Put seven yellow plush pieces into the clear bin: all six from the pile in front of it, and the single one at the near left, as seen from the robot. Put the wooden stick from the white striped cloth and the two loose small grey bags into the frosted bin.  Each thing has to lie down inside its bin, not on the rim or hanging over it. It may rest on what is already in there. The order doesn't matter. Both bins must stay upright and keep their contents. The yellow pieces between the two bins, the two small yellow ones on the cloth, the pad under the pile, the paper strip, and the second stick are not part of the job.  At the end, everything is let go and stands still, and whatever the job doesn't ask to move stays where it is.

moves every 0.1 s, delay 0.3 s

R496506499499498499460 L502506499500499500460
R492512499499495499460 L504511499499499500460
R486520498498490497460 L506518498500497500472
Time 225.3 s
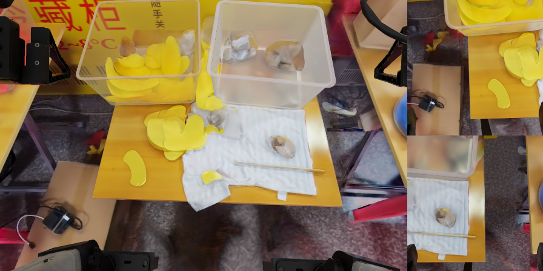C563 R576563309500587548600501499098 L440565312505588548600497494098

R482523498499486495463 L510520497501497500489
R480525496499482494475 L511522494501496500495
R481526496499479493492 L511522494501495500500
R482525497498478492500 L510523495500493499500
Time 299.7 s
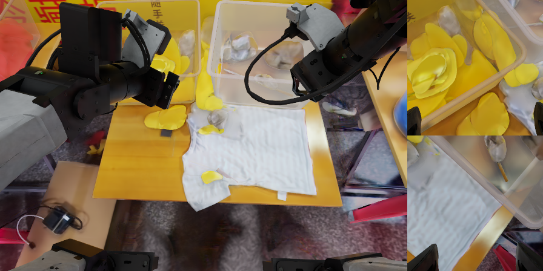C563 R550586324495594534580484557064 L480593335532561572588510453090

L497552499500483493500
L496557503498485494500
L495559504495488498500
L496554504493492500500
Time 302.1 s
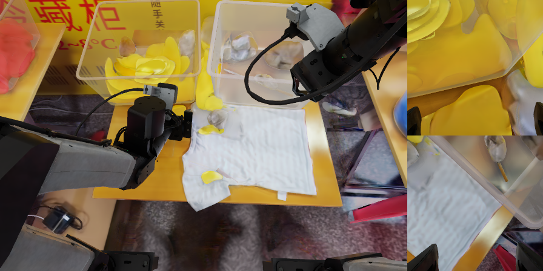C563 R550586324495594534580484557064 L482628337521550584597498477090

L499500500
hold
hold
hold
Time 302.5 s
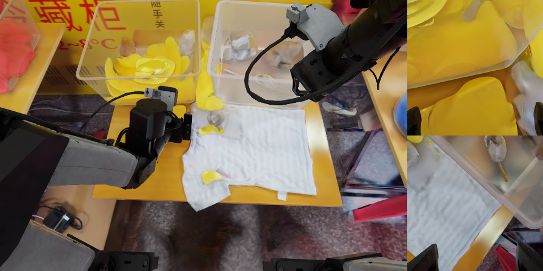C563 R550586324495594534580484557064 L481631337520552583598498478090

hold
hold
L499503501
L497506502498500500500
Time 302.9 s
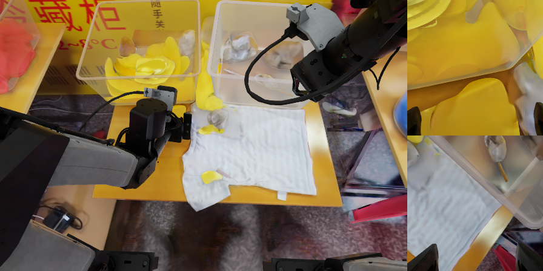C563 R550586324495594534580484557064 L481631337519551584598498479090

L497509501497501501500
L497509501497501501500
L499506501
L501506501
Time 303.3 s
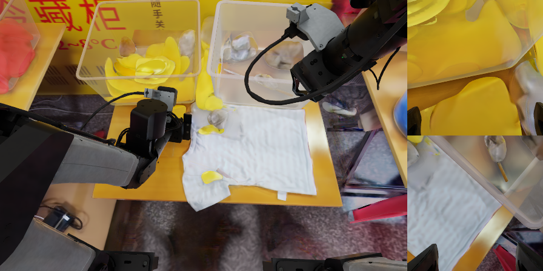C563 R550586324495594534580484557064 L480632337518552584598498480090

L501506501498502500500
L502505501
L502503501498502500500
L502503501
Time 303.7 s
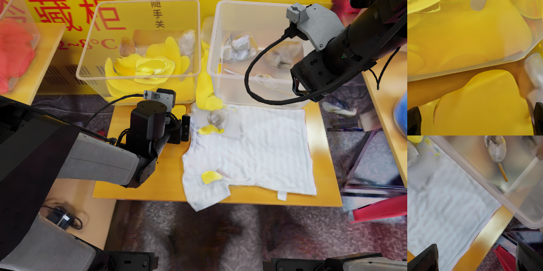C563 R550586324495594534580484557064 L479635337517554582598499481090

L502503501
L502504500498502501500
L502504500
L502504500
L502504500498502500495
L502504500498502500495
L502504500498502501492
L501504500498501501492
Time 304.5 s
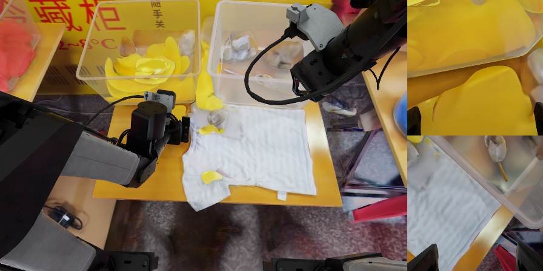C563 R550586324495594534580484557064 L479636337517555582598499481089

L500503500499501501492
L499503499499501501492
L499503498499500501492
L499503498499500501492
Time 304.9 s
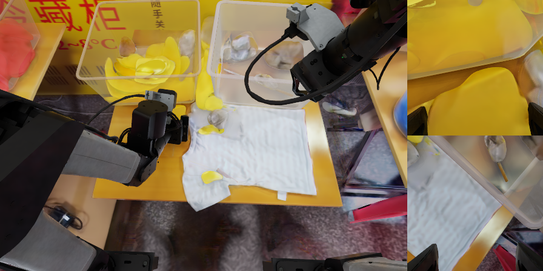C563 R550586324495594534580484557064 L480636337518555582598498480079

L498502499499500500492
L499502499499500500495
L499502499500500500506
hold
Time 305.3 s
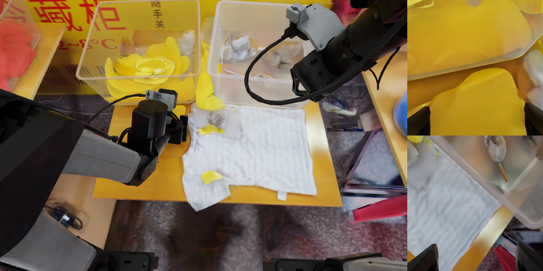C563 R550586324495594534580484557064 L480636337518555581598499479074

L498503498
L498503498
L498503498
L498503498
L499503498
L499503498
L498503498
L499500497
L499498496500499500500
L500493495502499499500
L500488493503499498500
L501480488503500498500
L501470485503500498500
L501453483505499497500
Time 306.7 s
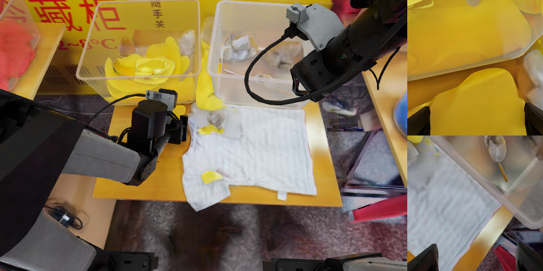C563 R550586324495594534580484557064 L480636337518555581598499479074

L505436484507499496500
L506423489508501495500
L505418493507502494500
L506412501505504493500
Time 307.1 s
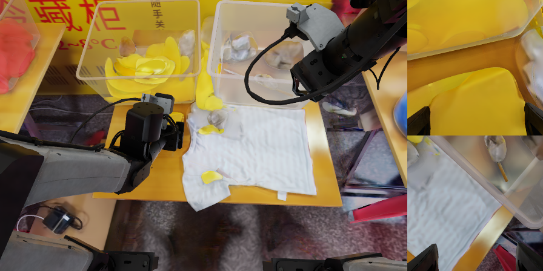C563 R550586324495594534580484557064 L478633330517561577598501478074

L509428508508504492500
L509428510507506492500
L504431509500508495500
L502418515499510495500
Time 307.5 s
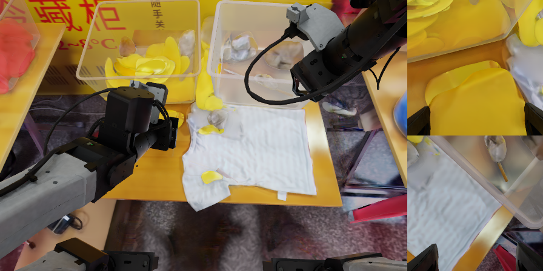C563 R550586324495594534580484557064 L476616324518566573597500476074

L507427518506509493500
L507442522506510494500
L502457522500510497500
L498458533500510497500
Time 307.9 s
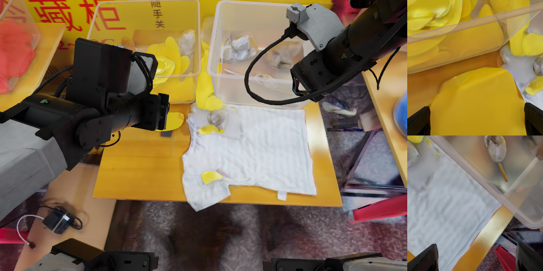C563 R550586324495594534580484557064 L474600326521572566596496473074

L499458539503510497500
L499468540504509497500
L500477540505508497500
L499485540506506498500
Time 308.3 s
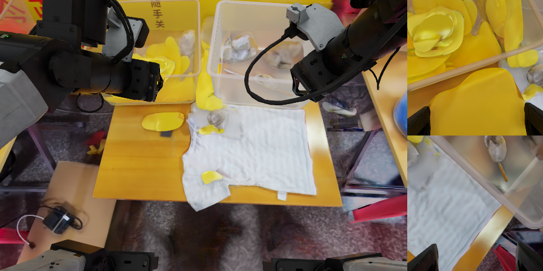C563 R550586324495594534580484557064 L472592333526577558595492468074

L499489539506505498500
L499493538507504498500
L499494539508503498500
L499497538509503498500
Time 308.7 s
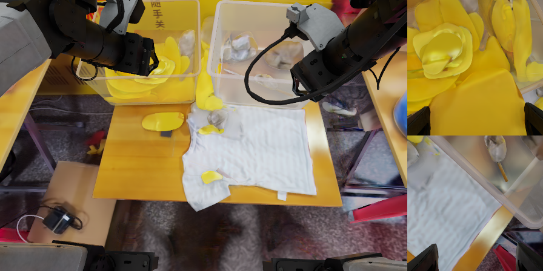C563 R550586324495594534580484557064 L469592346529579554593490465074

L499500537508503498500
L500503535508503498500
L501505534508502498500
L502507531508502498500
